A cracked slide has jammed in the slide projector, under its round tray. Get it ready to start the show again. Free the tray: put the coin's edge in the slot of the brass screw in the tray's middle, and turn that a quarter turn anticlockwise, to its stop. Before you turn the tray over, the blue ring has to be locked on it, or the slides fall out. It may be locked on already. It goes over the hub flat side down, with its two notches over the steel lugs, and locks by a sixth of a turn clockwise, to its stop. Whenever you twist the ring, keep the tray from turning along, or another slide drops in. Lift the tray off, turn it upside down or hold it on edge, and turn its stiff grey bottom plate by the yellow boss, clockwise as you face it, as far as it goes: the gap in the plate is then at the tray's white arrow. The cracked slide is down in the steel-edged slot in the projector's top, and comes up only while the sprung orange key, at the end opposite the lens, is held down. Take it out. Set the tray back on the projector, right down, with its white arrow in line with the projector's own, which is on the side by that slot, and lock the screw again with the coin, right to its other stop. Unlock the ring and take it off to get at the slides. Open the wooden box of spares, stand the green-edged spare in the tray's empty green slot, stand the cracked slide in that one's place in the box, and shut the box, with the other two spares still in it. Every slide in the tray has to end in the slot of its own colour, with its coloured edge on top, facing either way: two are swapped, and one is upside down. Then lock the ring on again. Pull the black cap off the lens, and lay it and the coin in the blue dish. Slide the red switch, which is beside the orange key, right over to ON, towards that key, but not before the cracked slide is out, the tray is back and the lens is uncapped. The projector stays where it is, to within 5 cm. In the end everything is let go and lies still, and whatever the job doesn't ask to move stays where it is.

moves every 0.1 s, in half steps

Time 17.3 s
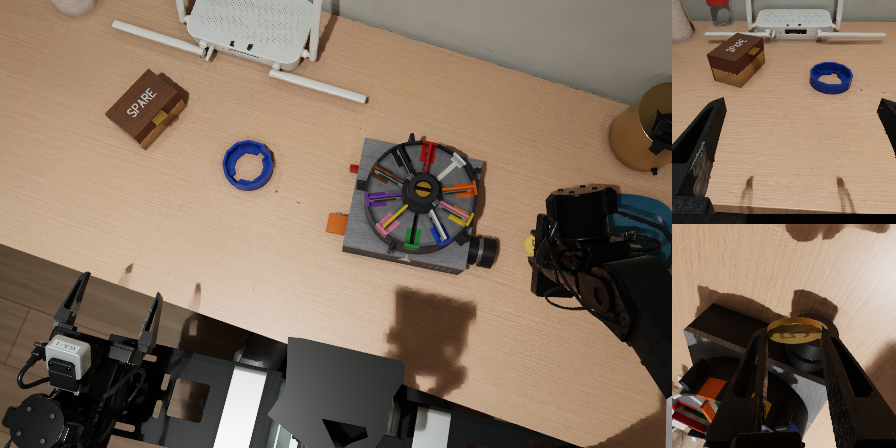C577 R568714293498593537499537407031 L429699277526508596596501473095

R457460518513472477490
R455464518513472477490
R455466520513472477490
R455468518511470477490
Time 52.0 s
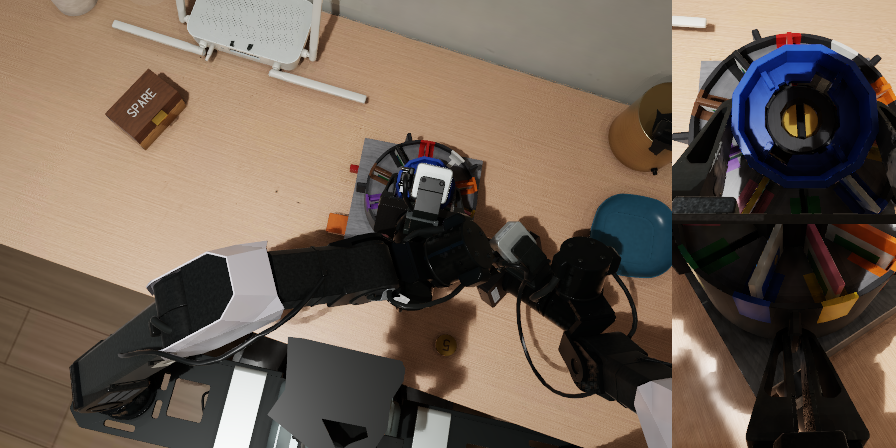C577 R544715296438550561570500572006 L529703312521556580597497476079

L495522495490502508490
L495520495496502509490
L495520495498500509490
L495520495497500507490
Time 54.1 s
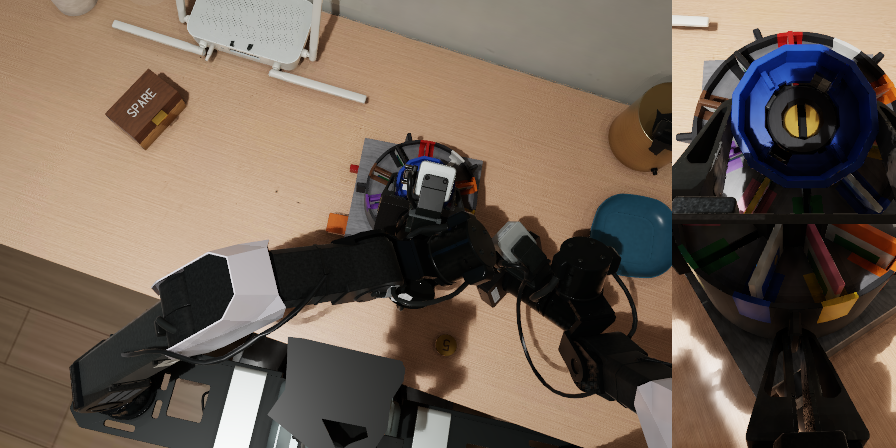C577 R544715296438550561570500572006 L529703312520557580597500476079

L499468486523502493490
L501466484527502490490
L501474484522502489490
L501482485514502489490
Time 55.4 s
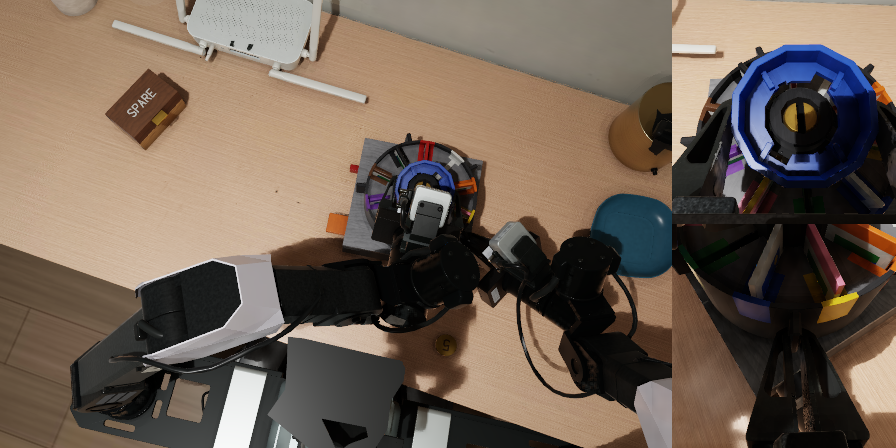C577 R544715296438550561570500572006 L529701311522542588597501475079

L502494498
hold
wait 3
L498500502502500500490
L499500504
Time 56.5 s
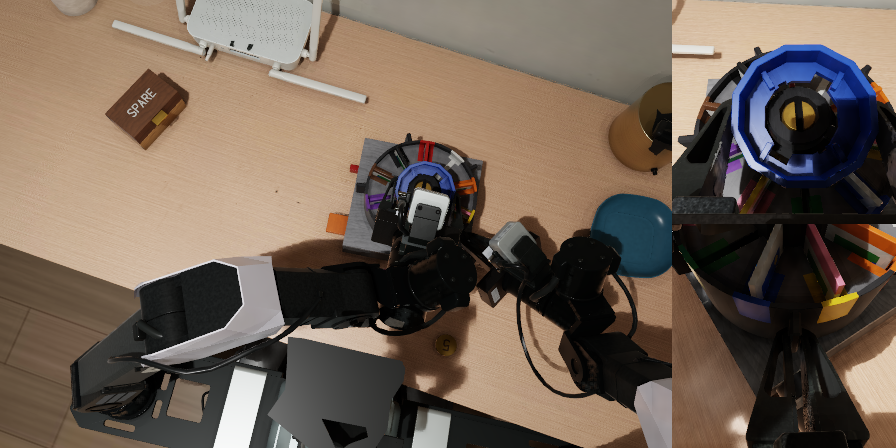C577 R544715296438550561570500572006 L529701310523541588597499475079

L501510504
L499510506
L500508510
L501506512
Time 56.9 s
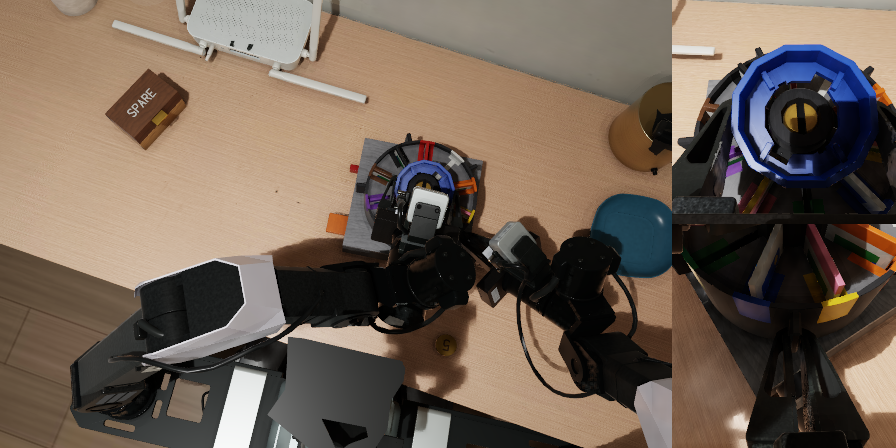C577 R544715296438550561570500572006 L529701311523540589597499475079

L503506514
L502506510
L503504505
L501504504
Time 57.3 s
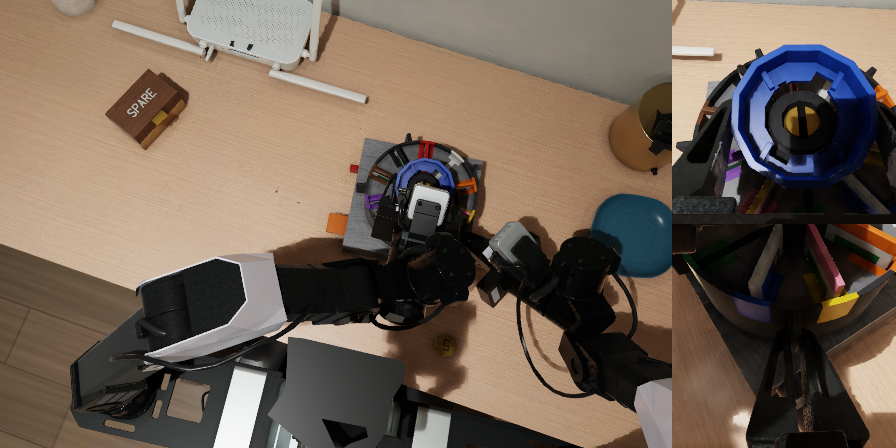C577 R544715296438550561570500572006 L529702312523541588597500475079

L501504504
L501504504
L501504504
L501504504
L501504504
L501504504
L501504504
L501504504
L501504504
L501504504
L501504504
L501504504
L501506506498500500490
L502506508495500503490
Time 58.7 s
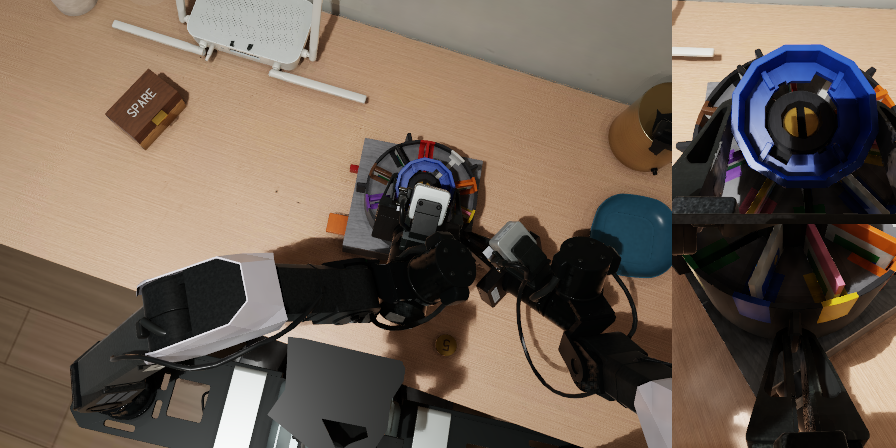C577 R544715296438550561570500572006 L529702312523541588597501474079

L502510508487500505490
L502512508482498504490
L499514506482498504490
L498516502483498506490
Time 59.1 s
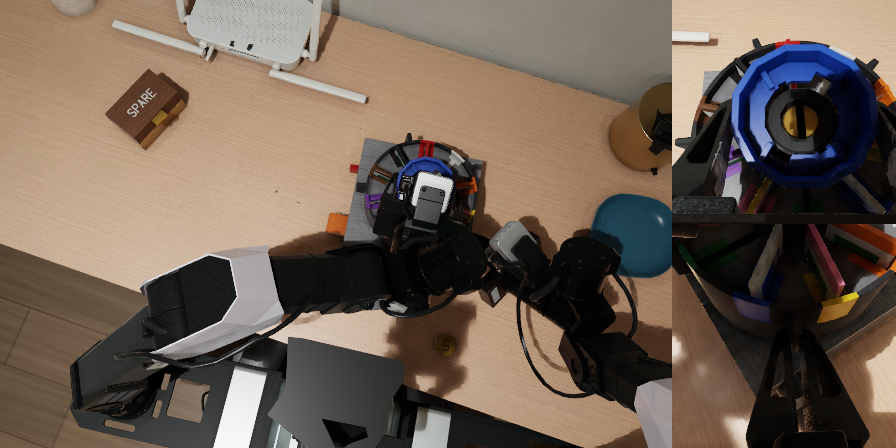C577 R544715296438550561570500572006 L529702312522550584597500474079

L498518500483500506490
L500520498483500508490
L500518498489500506490
L500518498495500505490
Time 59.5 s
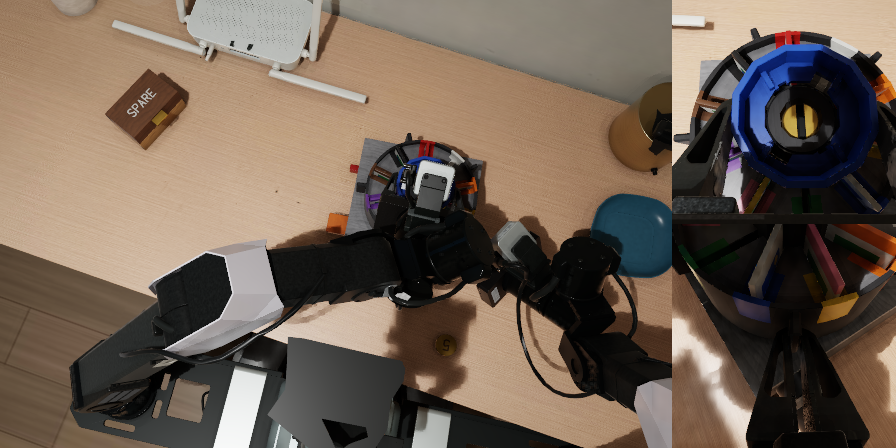C577 R544715296438550561570500572006 L529703312521558578597499475079

L499516496
L499516496
L500516498
L500516498
L500516498
L500514498
L500514498
L500514498
L499514496
L500514498
L500514498
L500514498
L500514498
L499510496
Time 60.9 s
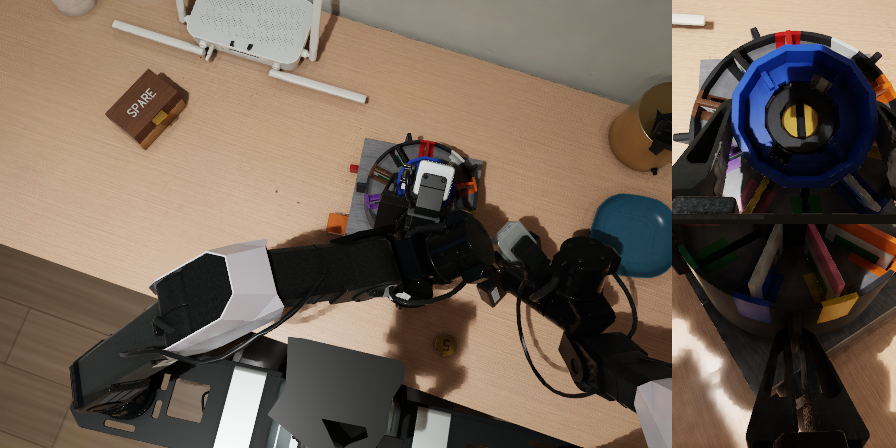C577 R544715296438550561570500572006 L529703312521558578597498475079

L500506498
L499496496501500504490
L499486496
L499476494510502500490
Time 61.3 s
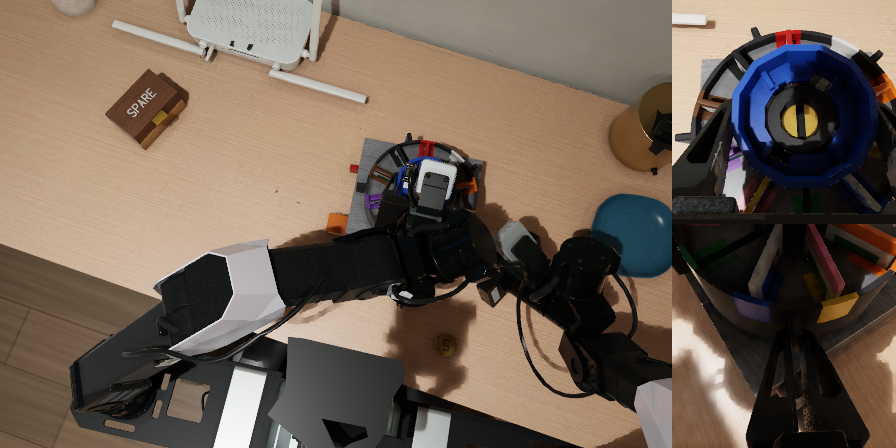C577 R544715296438550561570500572006 L529703312520559578597501475079

L500466492519502494490
L498464490525500491490
L499462488526500488490
L499472488520500488490
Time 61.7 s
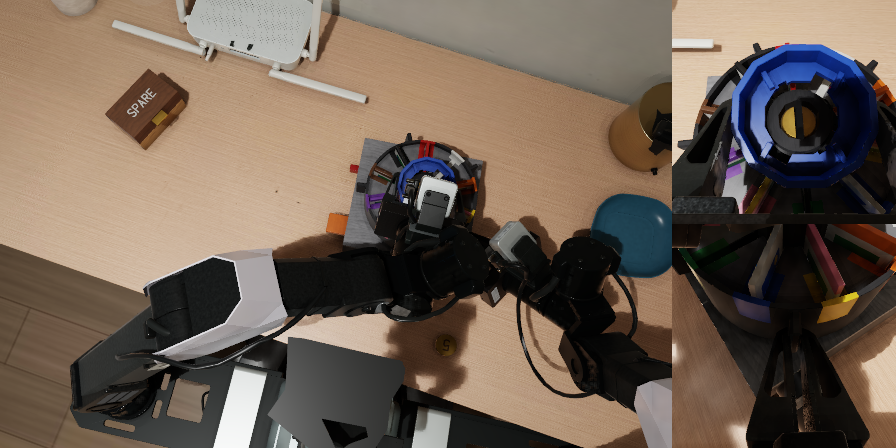C577 R544715296438550561570500572006 L530702312521546586597503474079

L497480488514500489490
L496482491507500494490
L496482493
L499480494
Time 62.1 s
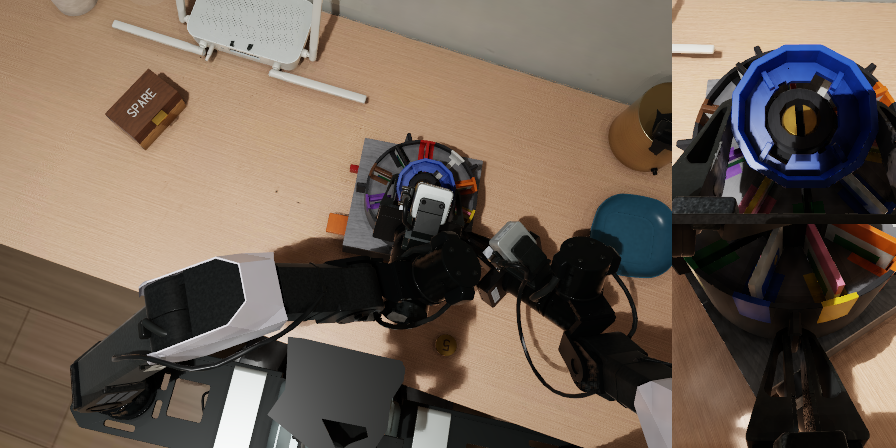C577 R544715296438550561570500572006 L529702311522543588597502475079

L499480494
L499480494
L499482494
L499490496
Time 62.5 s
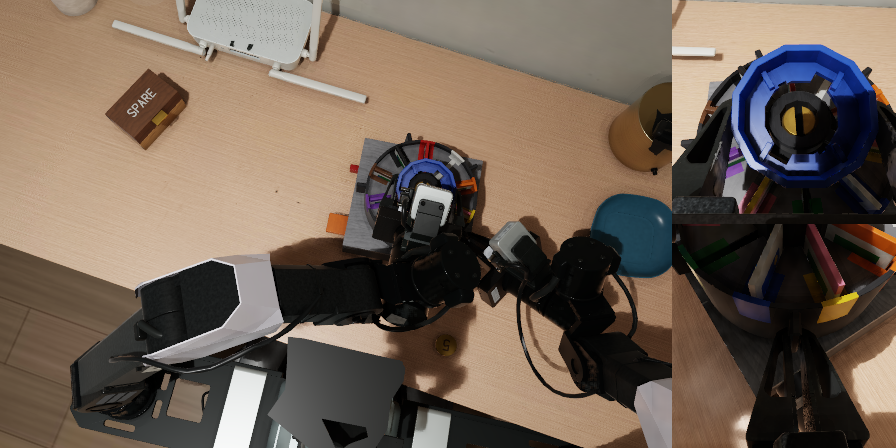C577 R544715296438550561570500572006 L529700311523542588597501474079

L500494498
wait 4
L498504502
L497508503502500502490
L497514503
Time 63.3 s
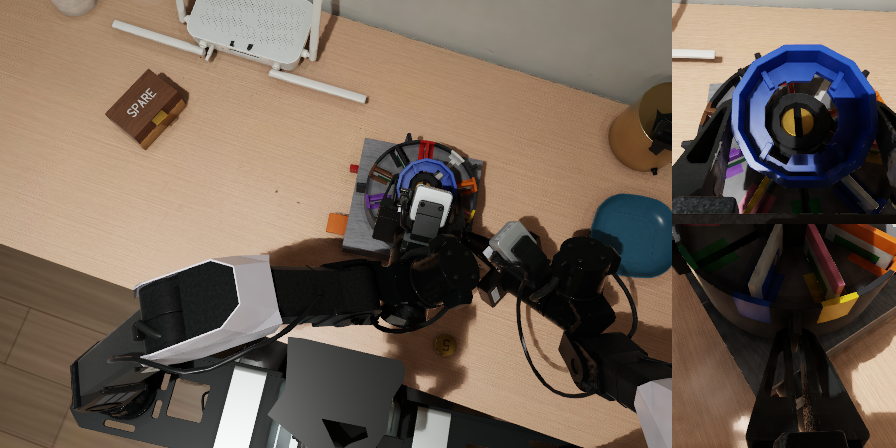C577 R544715296438550561570500572006 L529699311523541588597500474079

L497520503
L498516502
L500512502
L500512502
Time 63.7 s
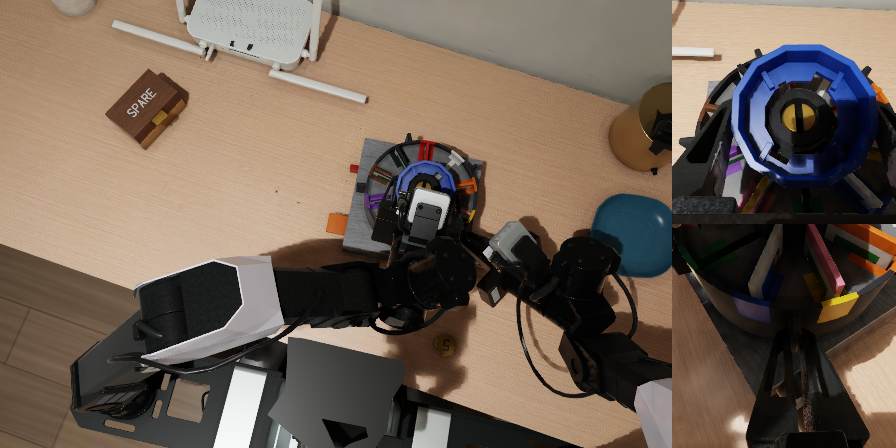C577 R544715296438550561570500572006 L529700310524540588597500474079

L499512506
L500510510
L501508512
L501508512
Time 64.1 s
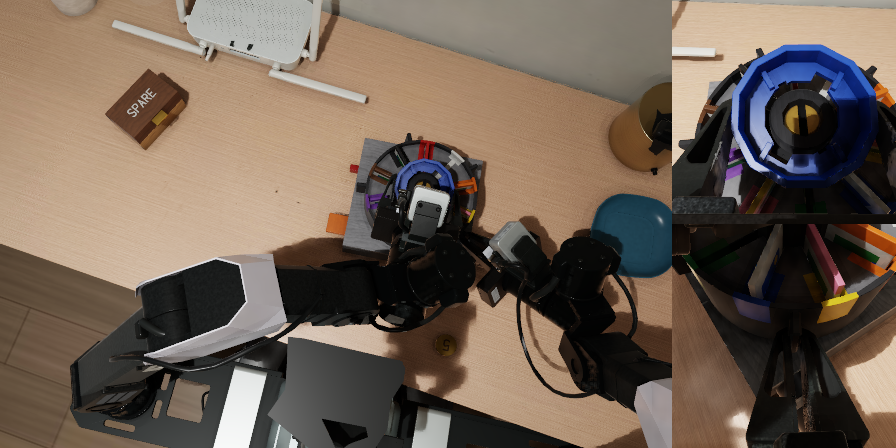C577 R544715296438550561570500572006 L529702312523540589597501475079

L502506508
L501504506
L501504506
L501506504
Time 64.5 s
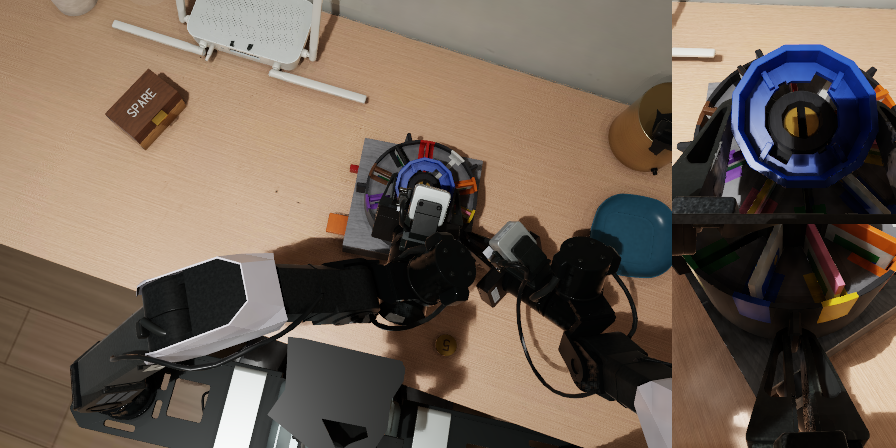C577 R544715296438550561570500572006 L529702312523540589597501475079

L501504504
L501504504
L501504504
L499504504
L501504504
L499504504
L499504504
L501504504
L501504504
L501504504
L501504506
L502506508496498501490
L502508508492498502490
L502510508486500503490
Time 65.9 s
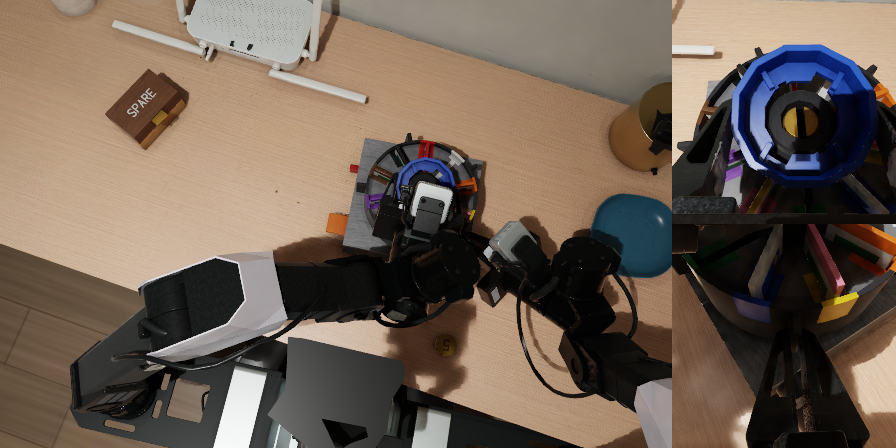C577 R544715296438550561570500572006 L529702312522543588597502474079

L500512508482500504490
L499514506482498504490
L499518504483498506490
L498518500483498508490
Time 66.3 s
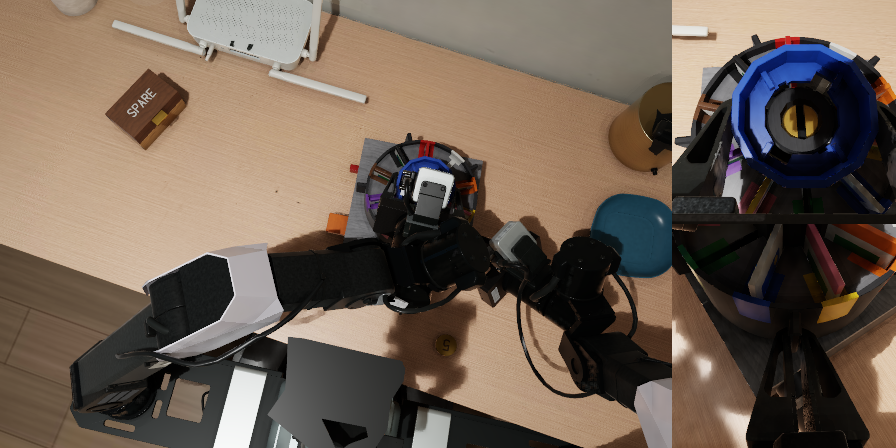C577 R544715296438550561570500572006 L529703312522555581597499474079

L498520498483500508490
L498520498489500506490
L498518498495500505490
L498516498
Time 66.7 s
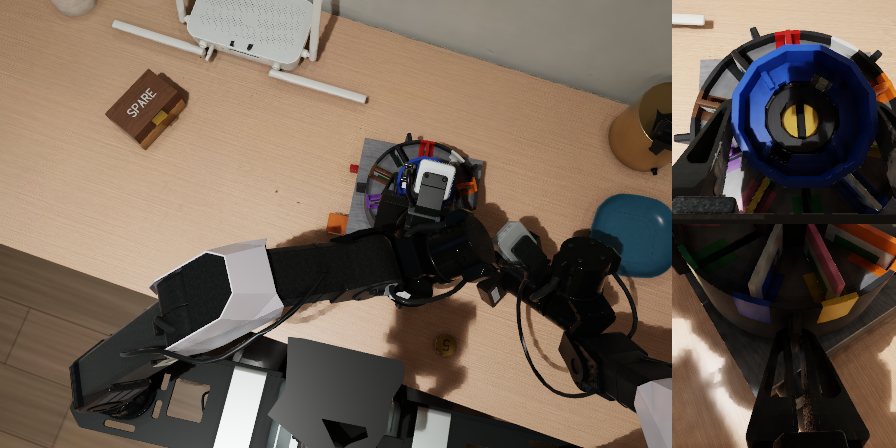C577 R544715296438550561570500572006 L529703312521559578597499474079

L498516498
L498516498
L498516498
L500516498
L500516498
L500514498
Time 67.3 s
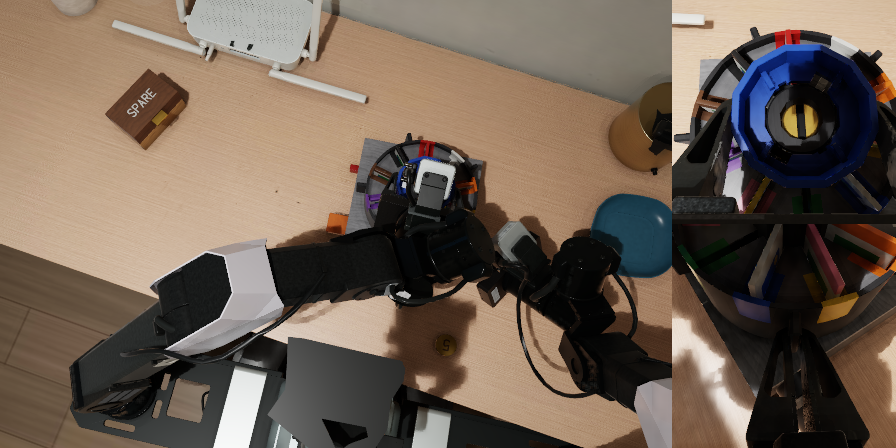C577 R544715296438550561570500572006 L529703312521559578597499474079

L498516498
L500516498
L498516498
L498516498
L498516498
L498516498
L498512498
L498506498
L500496498501500504490
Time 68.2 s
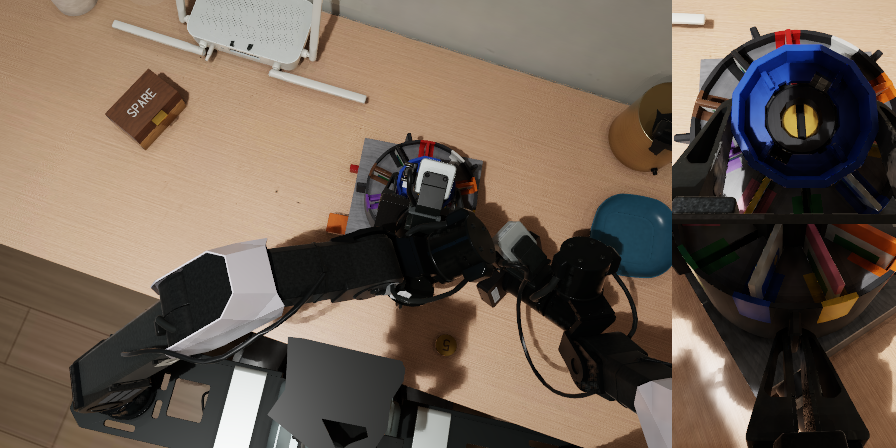C577 R544715296438550561570500572006 L529703312521560578597500474079

L499486496502500502490
L499476494512500497490
L498468492520500496490
L498466490525500491490
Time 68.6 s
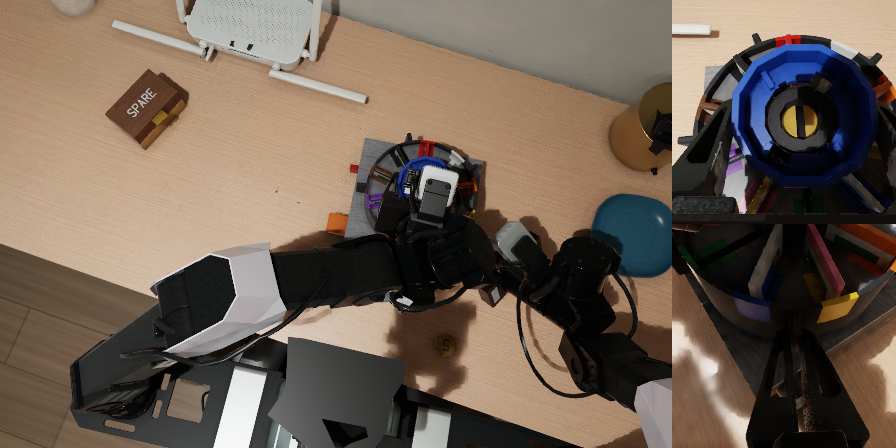C577 R544715296438550561570500572006 L529703312520555581597502474079

L499468488526500488490
L497474488520500489490
L497482488512500491490
L496486489507500496490
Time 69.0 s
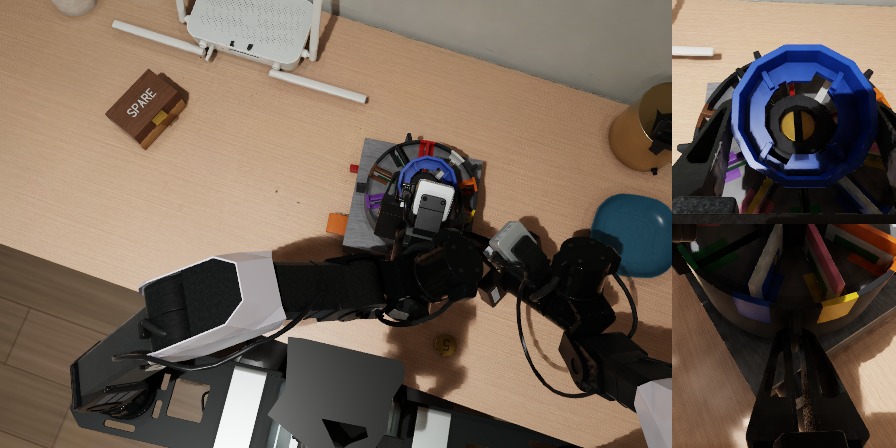C577 R544715296438550561570500572006 L530701312522543587597501475079

L496490491
L498486492
L500486492
L500486492
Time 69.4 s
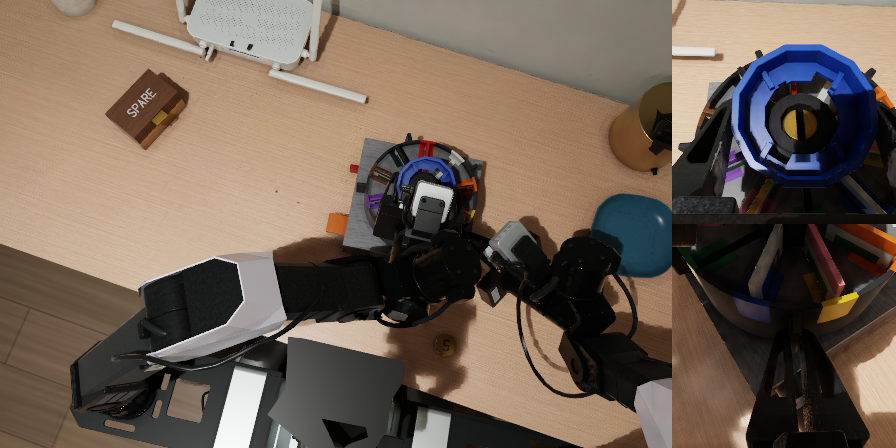C577 R544715296438550561570500572006 L529701312522542588597501475079

L498486492
L498490492
L499492496
hold
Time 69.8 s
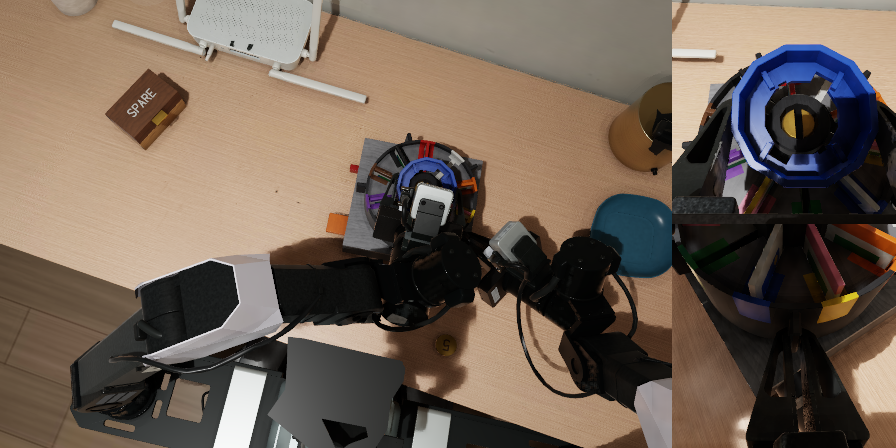C577 R544715296438550561570500572006 L529699311523541588597501475079

hold
hold
L498504498
L496510499502500502490
L496514499
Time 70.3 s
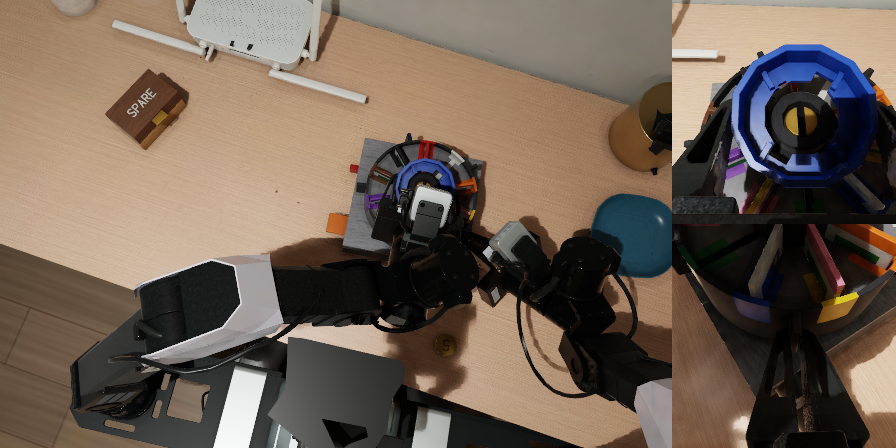C577 R544715296438550561570500572006 L529700311522541589597502475079

L498518500
L500512500
L500510502
L501510504
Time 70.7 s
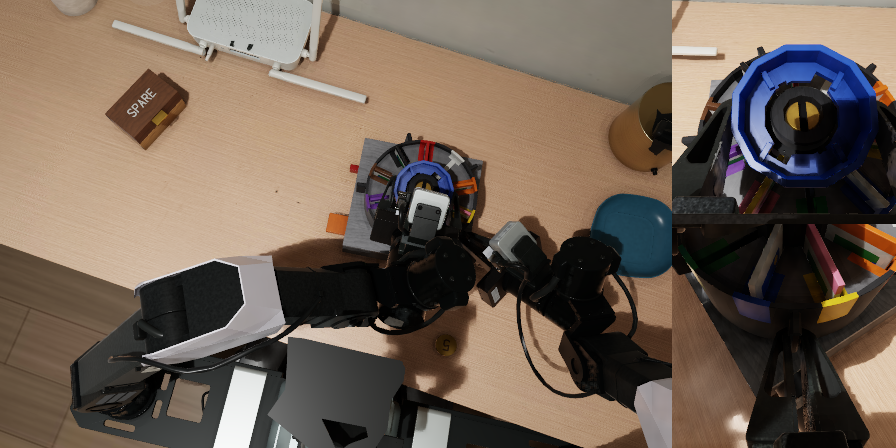C577 R544715296438550561570500572006 L528701311523540589597501475079

L501508506
L502506508
L502506510
L503506514
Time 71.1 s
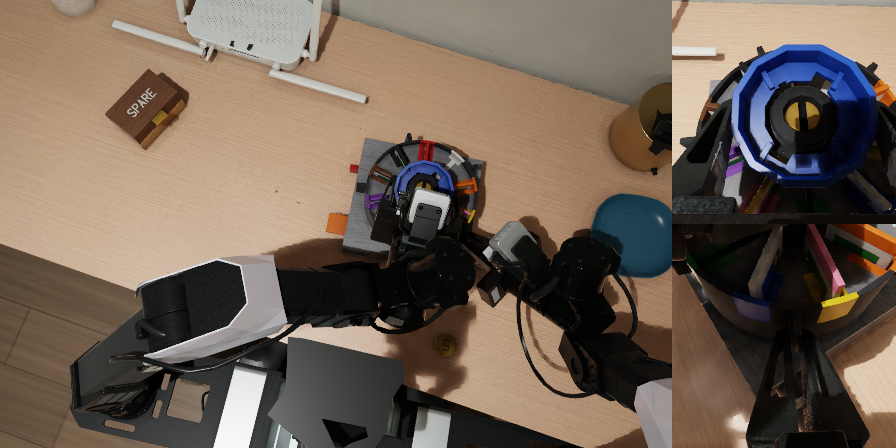C577 R544715296438550561570500572006 L529702311523540589597502475079

L502506510
L502506508
L501506506
L501506506
L501506504
L499506504
L499506504
L499506504
L499504504
L498504502
L498504502
L500504502
L501504504
L498504502
L498504502
L500504502
L500504502
L498504502
L501504504
L501504504
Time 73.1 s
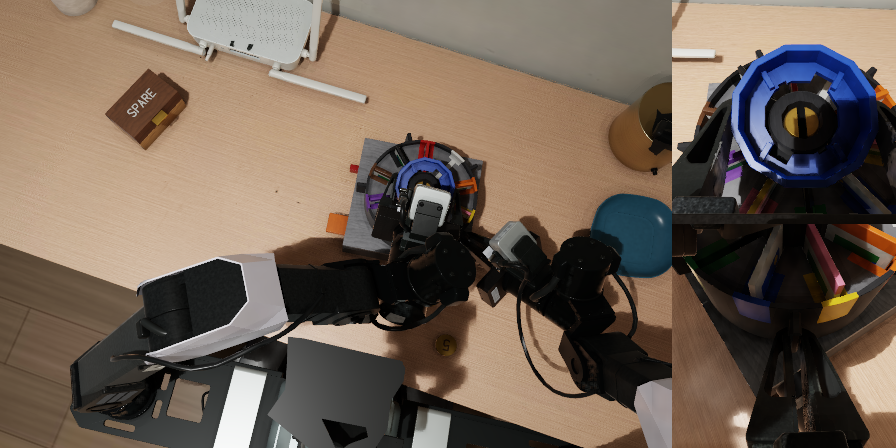C577 R544715296438550561570500572006 L529702312523540589597501475079

L501508506496500501490
L501508506492500502490
L501510506486500503490
L501512506485498505490
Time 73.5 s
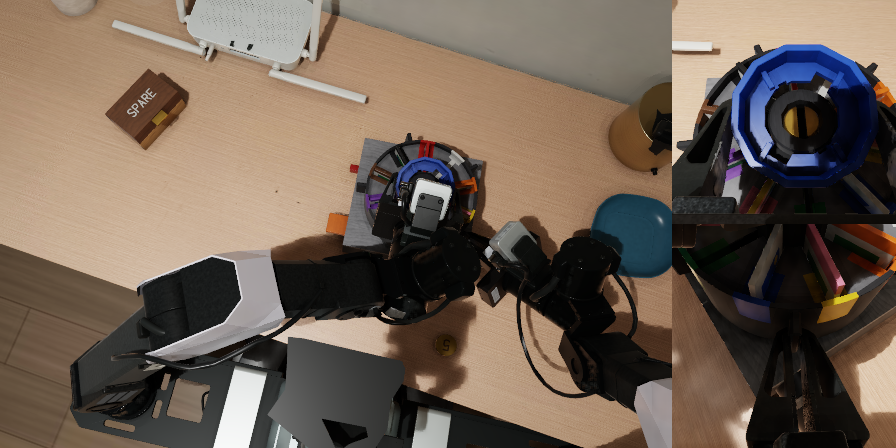C577 R544715296438550561570500572006 L529702312523546586597501474079

L501516504483498506490
L500518502481500506490
L500518500483500506490
L500518498483500508490
